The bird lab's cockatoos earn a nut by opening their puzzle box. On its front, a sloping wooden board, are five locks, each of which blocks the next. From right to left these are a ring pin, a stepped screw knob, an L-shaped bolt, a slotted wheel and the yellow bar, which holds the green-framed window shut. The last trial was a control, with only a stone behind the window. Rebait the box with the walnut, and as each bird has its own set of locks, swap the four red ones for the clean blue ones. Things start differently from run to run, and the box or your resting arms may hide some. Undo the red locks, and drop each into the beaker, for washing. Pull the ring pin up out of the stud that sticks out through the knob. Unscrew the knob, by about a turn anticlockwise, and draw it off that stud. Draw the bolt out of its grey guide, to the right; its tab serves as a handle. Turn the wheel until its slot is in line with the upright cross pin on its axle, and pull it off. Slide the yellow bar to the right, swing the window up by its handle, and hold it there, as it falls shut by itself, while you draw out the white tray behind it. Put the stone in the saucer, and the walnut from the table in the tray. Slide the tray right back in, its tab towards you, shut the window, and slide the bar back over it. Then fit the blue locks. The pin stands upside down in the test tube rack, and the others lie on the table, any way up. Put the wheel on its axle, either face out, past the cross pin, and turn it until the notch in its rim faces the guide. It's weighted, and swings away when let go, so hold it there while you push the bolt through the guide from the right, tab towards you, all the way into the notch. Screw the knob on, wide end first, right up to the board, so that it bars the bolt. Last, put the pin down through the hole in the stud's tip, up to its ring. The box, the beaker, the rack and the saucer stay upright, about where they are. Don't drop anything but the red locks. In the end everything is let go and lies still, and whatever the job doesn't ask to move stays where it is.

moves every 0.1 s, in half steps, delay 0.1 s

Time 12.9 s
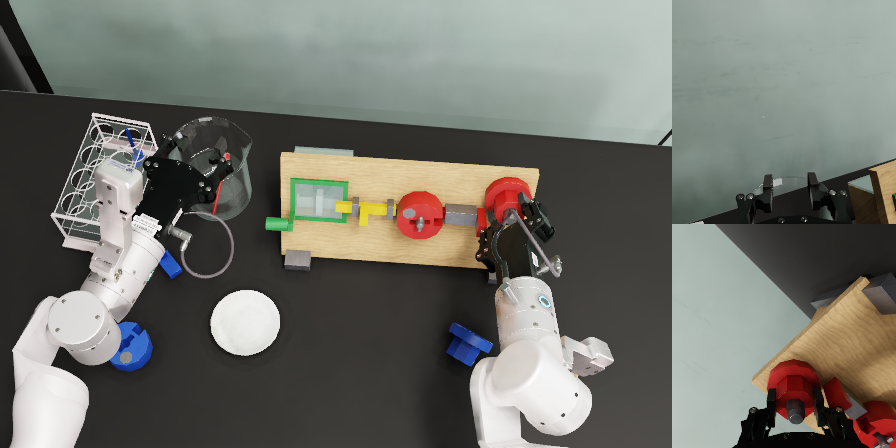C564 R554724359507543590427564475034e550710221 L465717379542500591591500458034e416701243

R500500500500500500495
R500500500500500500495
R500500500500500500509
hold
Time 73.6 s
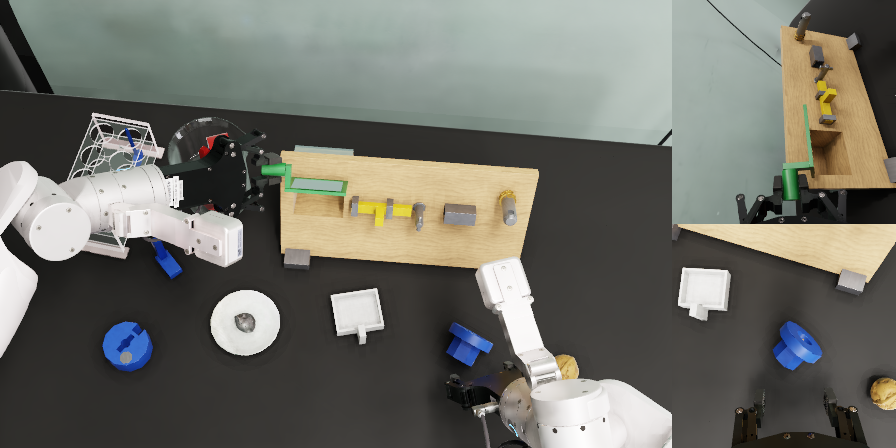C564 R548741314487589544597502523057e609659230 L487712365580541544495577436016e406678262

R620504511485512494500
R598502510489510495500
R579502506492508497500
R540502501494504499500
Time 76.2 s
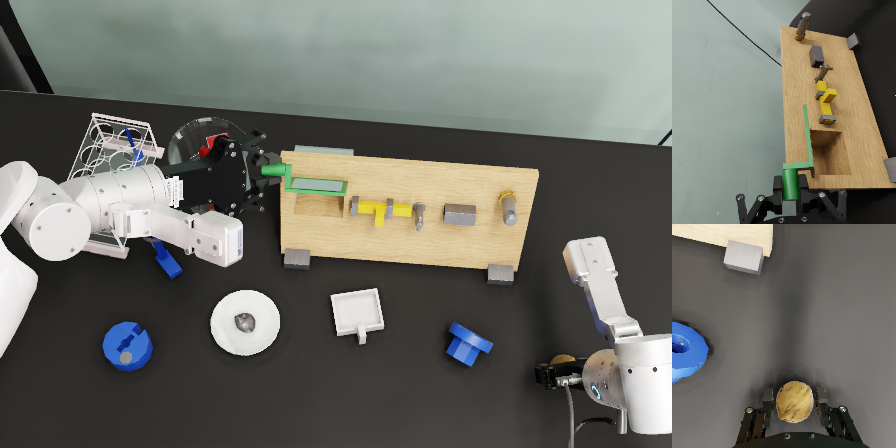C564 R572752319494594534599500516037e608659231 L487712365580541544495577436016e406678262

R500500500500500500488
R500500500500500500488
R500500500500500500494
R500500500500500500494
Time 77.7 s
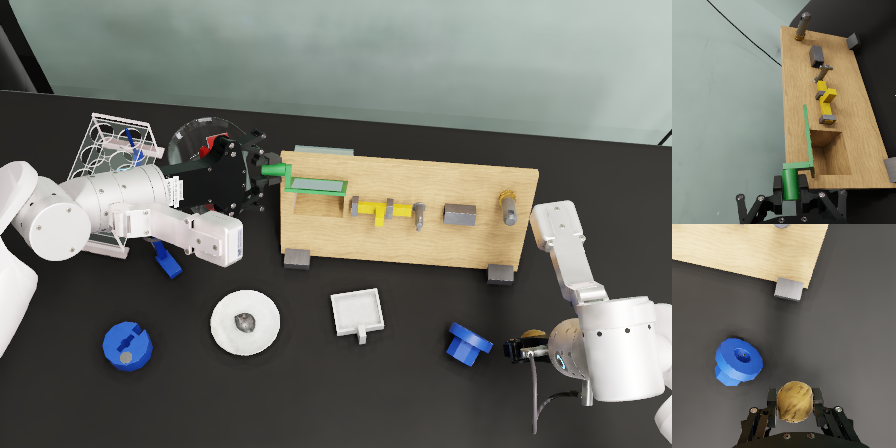C564 R558737323495594533599500515033e605656237 L487712365580541544495577436016e406678262

R394460537
R391484535
R391502535
R393526531
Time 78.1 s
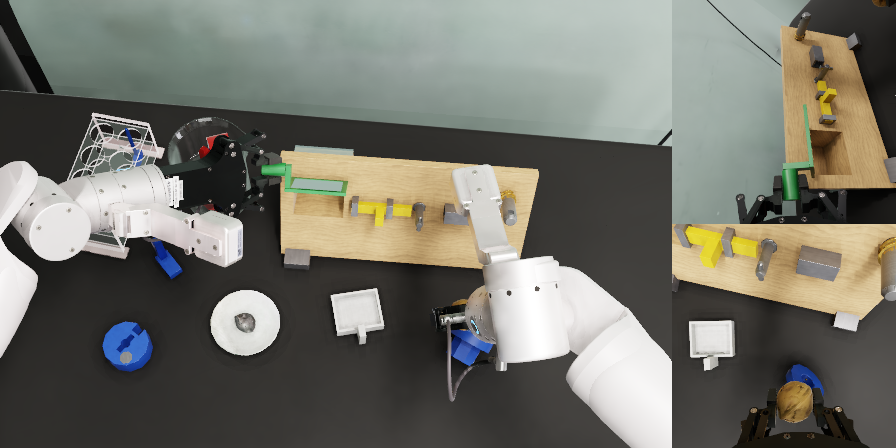C564 R535732331494594534599500515033e591657250 L487712365580541544495577436016e406678262

R397542529
R404548526e410542535
R406548526e407542528
R433546516
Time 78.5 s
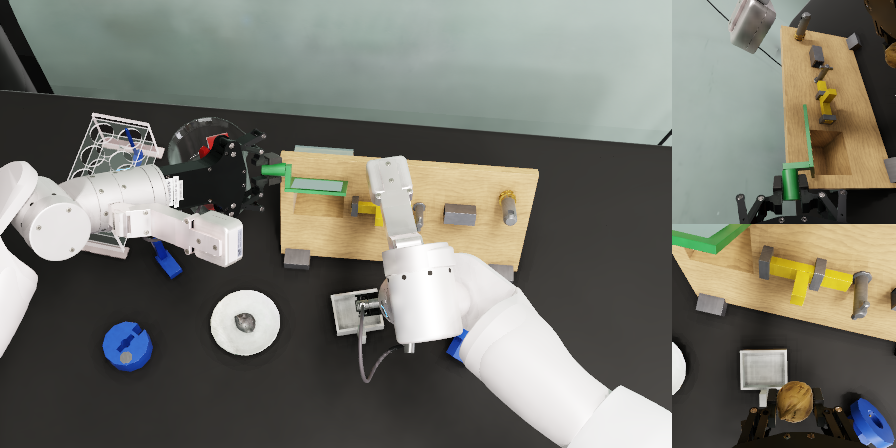C564 R517739336495594535599500516033e576662257 L487712365580541544495577436016e406678262

R461544509
R491542505
R498544500
R502526500
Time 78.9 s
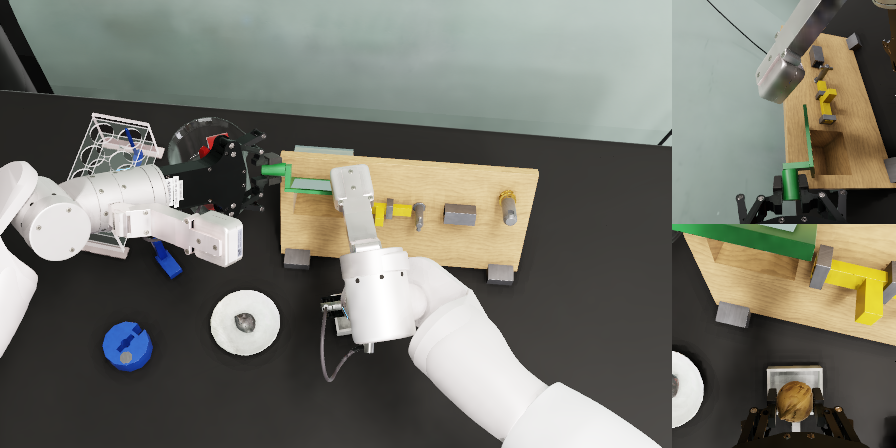C564 R510748338494594534599501516033e567666259 L487712365580541544495577436016e406678262

R502510498
hold
hold
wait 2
R500498500500498500514
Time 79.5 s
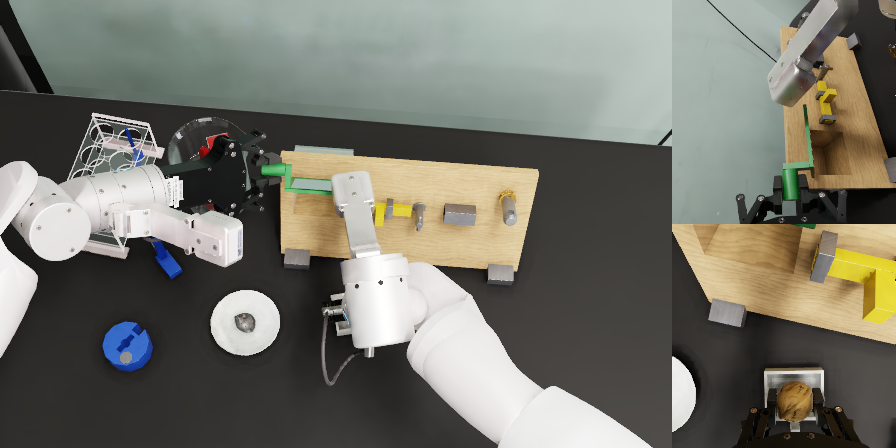C564 R510750338494594534599501516033e566667259 L487712365580541544495577436016e406678262

R500498500500498500513
R500498502500500500510
hold
hold
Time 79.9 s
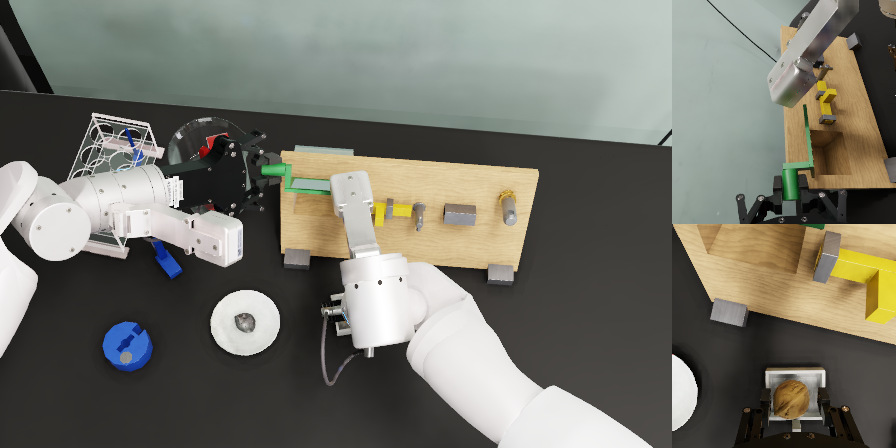C564 R510750338494594534599501516045e567667259 L487712365580541544495577436016e406678262

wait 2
R501476490
R504450479
R504452465523500503494
R504468451541500507494
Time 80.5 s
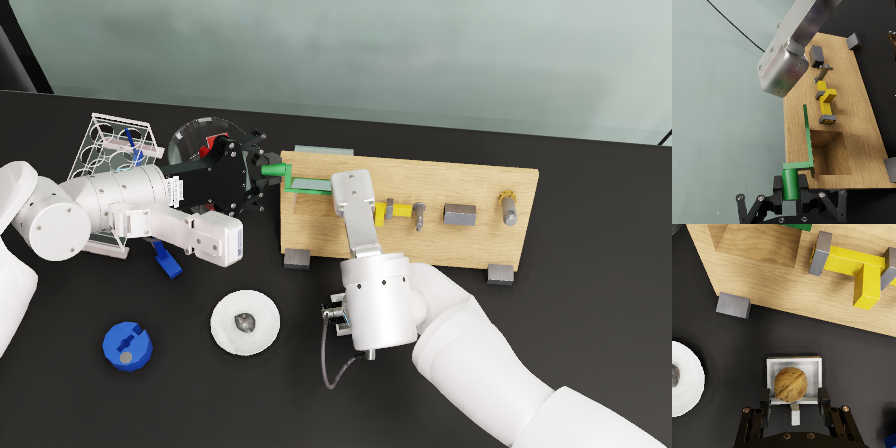C564 R511744336494593537599500515045e571667257 L487712365580541544495577436016e406678262

R501494423552496510488
R502506419560496511488
R501524425558498511488
R505534441558498511490
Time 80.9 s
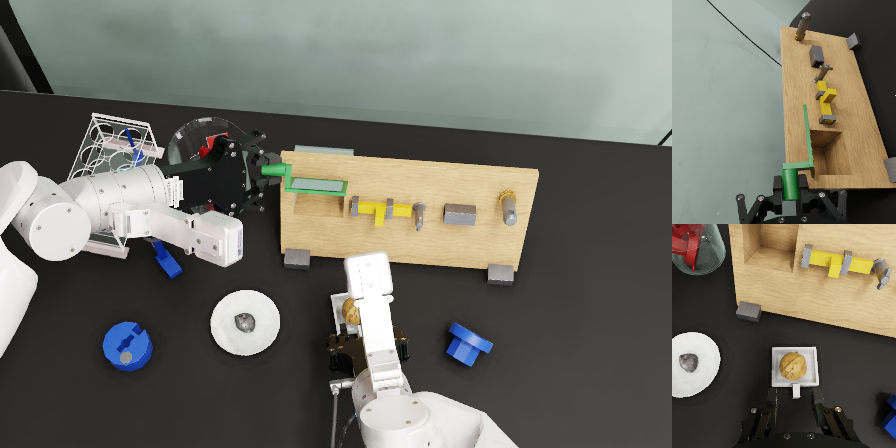C564 R511739326489568573599500516031e588673246 L487712365580541544495577436016e406678262

R508542465558498509493e505572441
R511552476556500509500e484578448
R512552486543502507500
R507546489533500504500
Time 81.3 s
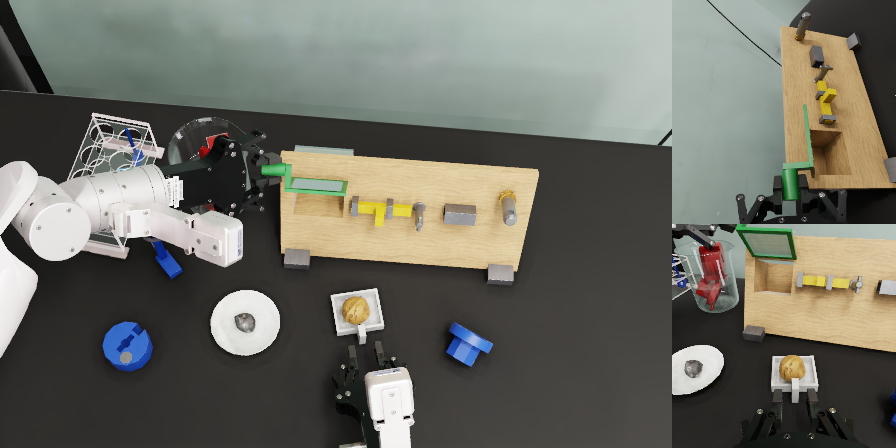C564 R513745321484526595599500516023e589687235 L487712365580541544495577436016e406678262

R503524496516500502500
R501516494
hold
hold
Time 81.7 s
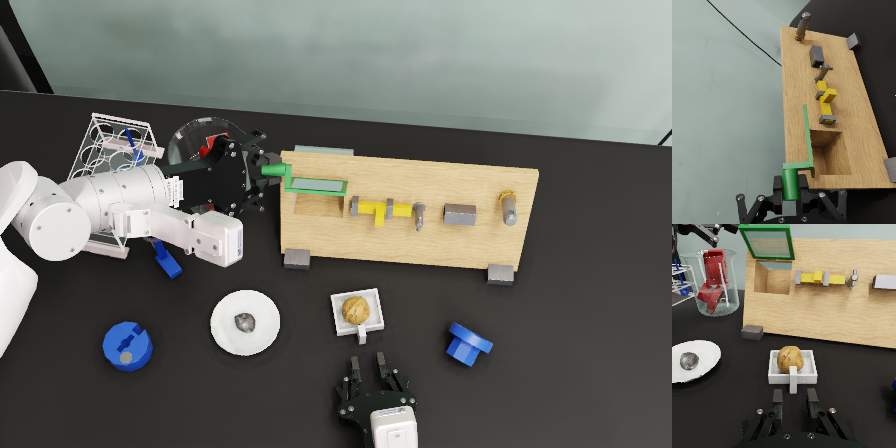C564 R513748321484519597599500516023e585691234 L487712365580541544495577436016e406678262

R498506514
R495508527
R496504531
R497500527
R498500516
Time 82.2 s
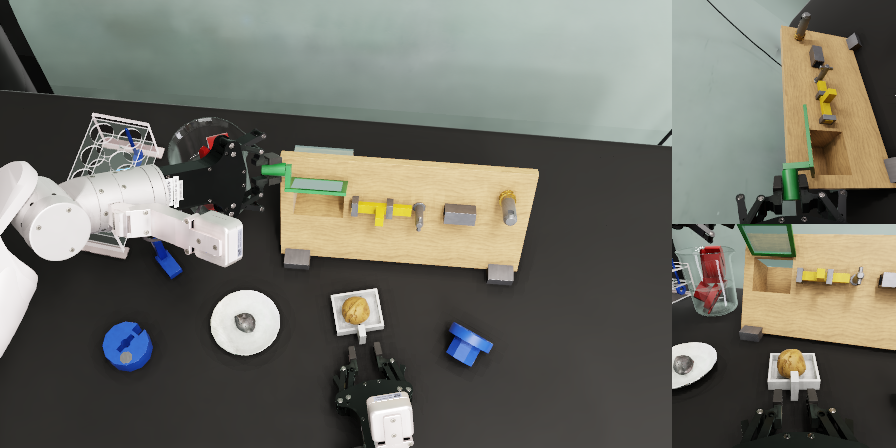C564 R512750325484519597599500517023e583692235 L487712365580541544495577436016e406678262

R499500512
R498502514
R498500516
R498500516
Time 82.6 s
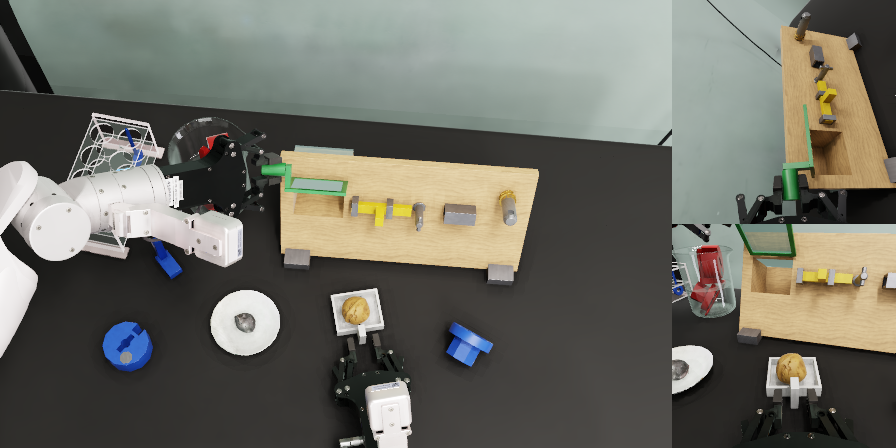C564 R512750327484519597599500516023e582692236 L487712365580541544495577436016e406678262

R498500516
R497500512
R499498506500500502477
R500498502500500502477
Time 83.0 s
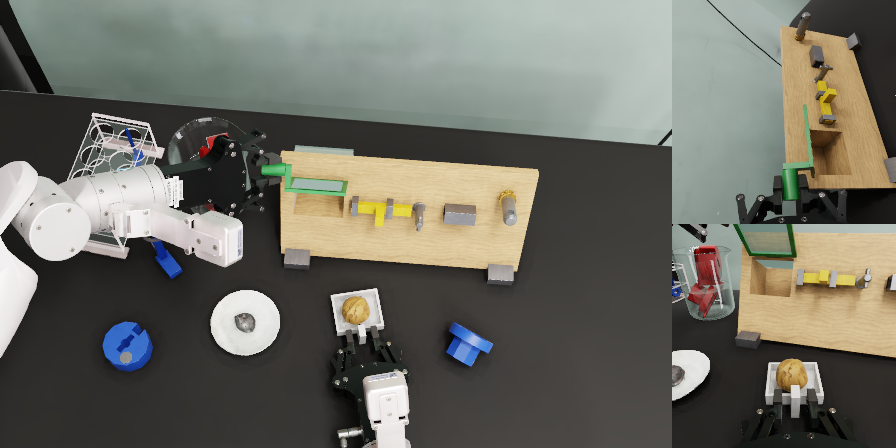C564 R511750330484519597599500517013e580692236 L487712365580541544495577436016e406678262

R502498502500500500488
R502500502500500500494
R502500502500500500494
R502500502500502500494
hold
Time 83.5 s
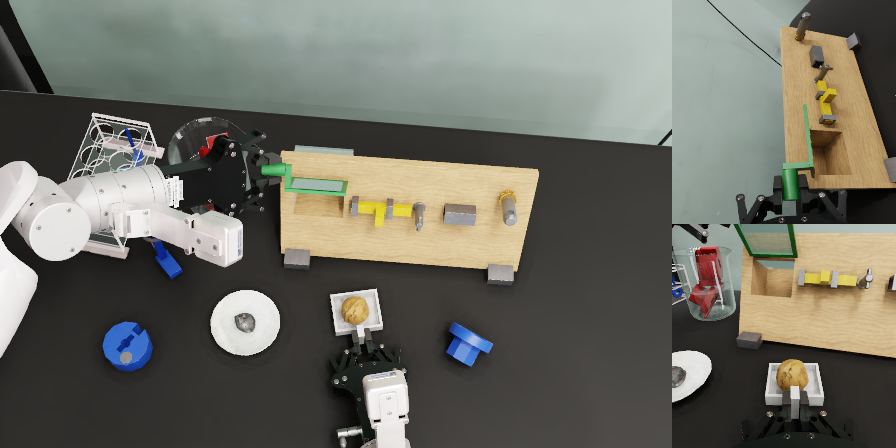C564 R511750330484519597599500517007e580692236 L487712365580541544495577436016e406678262

hold
hold
hold
R496474500498500500494
R495446505496502500494
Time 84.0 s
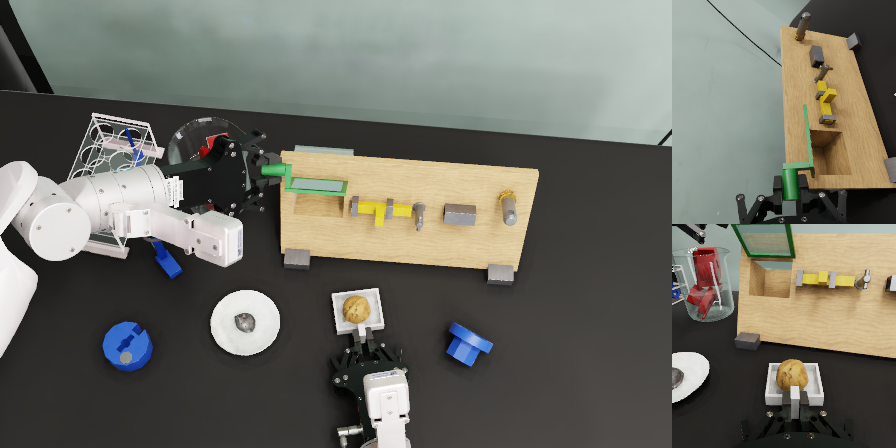C564 R511750330484520597599500516007e580691237 L487712365580541544495577436016e406678262

R478424521484510500494
R464422533470516500494
R443412541468518502494
R443412543468518502494
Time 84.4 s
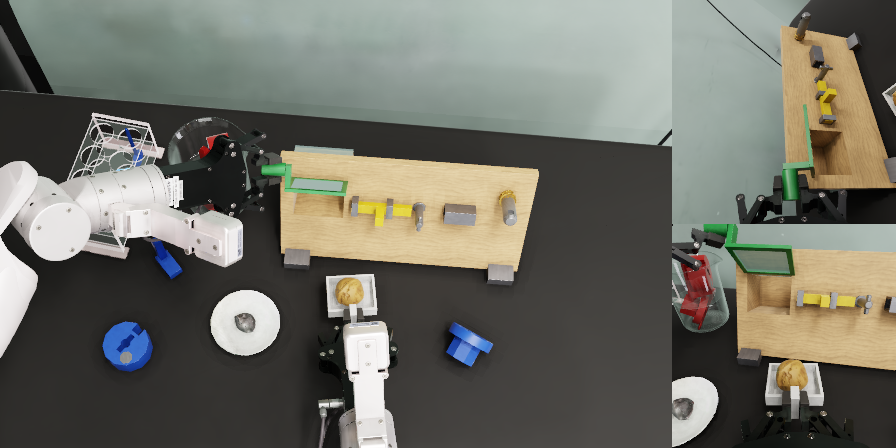C564 R507737335496540592600501504007e578685244 L487712365580541544495577436016e406678262

R444424555470516502494e425480549
R454436570472516499494e411478547
R473470572480514500494
R487490572492508501494
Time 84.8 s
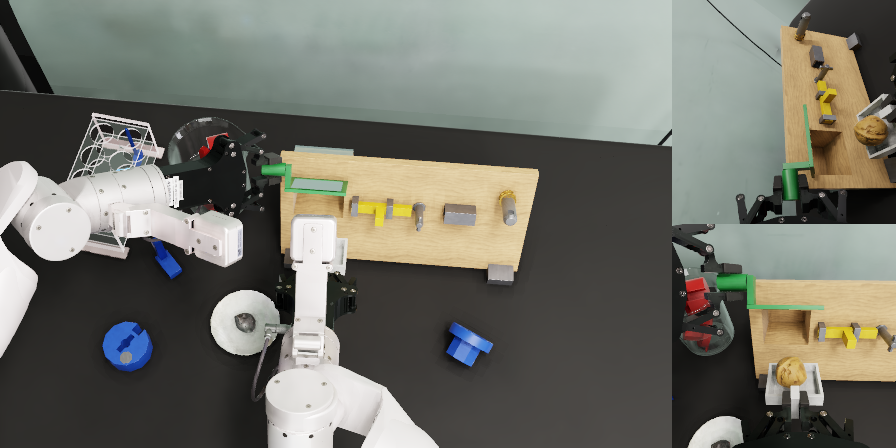C564 R498727345504557582600500495007e566681252 L487712365580541544495577436016e406678262

R501504540
R502498514
hold
hold
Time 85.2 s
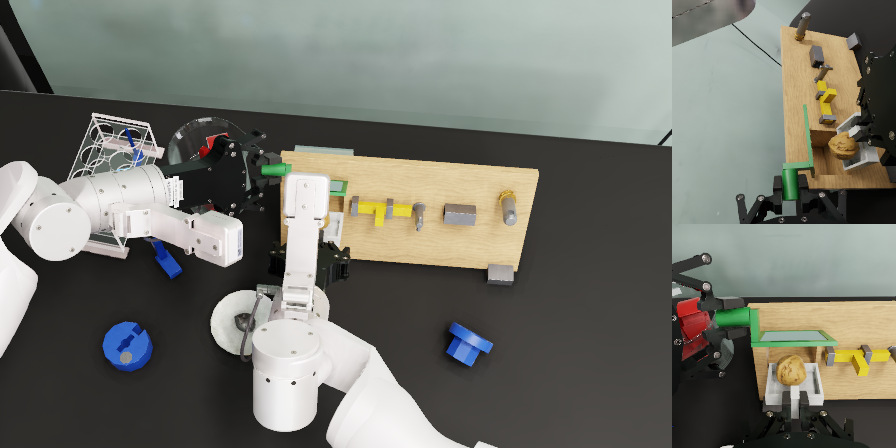C564 R497727351506559581600500492007e560679255 L487712365580541544495577436016e406678262

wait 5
R501502506500498502494
R499504510500496502494
R504506514
R506508515
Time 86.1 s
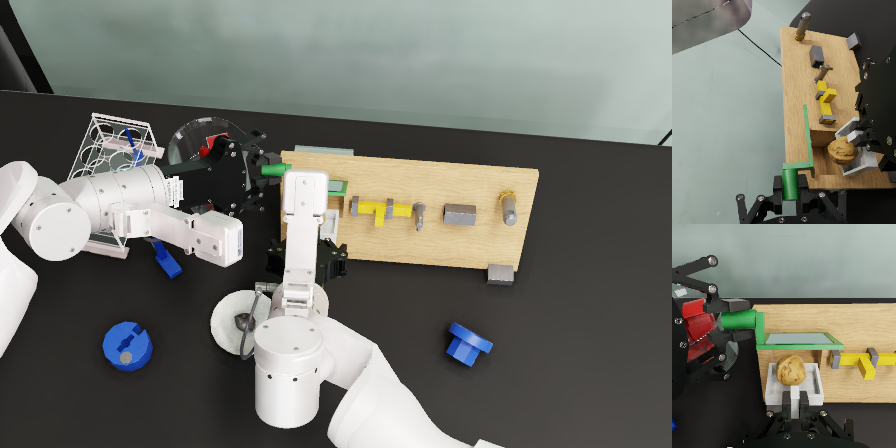C564 R497728353504559581600502494007e559679255 L487712365580541544495577436016e406678262

R503506510
R501504508
R501504512
R501504510
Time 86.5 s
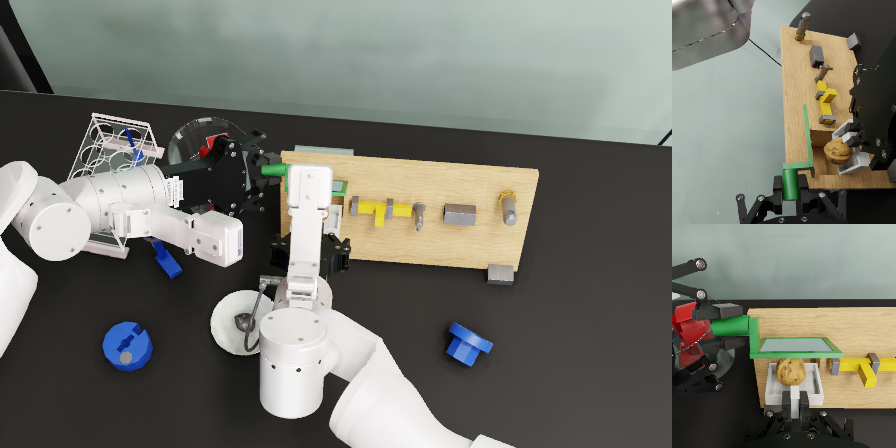C564 R497729355504559581600502493007e559679255 L487712365580541544495577436016e406678262

R500502504
hold
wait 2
R500508516
R502514532
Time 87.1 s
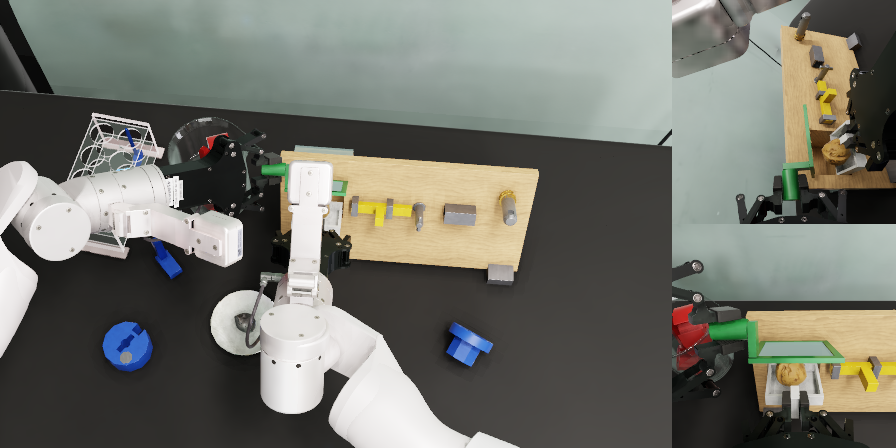C564 R497730357504559581600501494007e557678255 L487712365580541544495577436016e406678262

R504516536
R504514532
R503512524
R502510520
